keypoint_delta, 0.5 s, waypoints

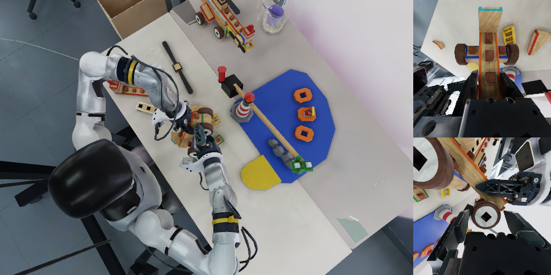R -11 690 148, -23 43 87, -45 -84 29, 63. L -52 730 171, 40 87 -31, 0 33 94, 31. Camera 900, 0 98 19, 100 0 0

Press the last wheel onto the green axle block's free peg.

R505491480504503500501495502 L500500499499490471499511530
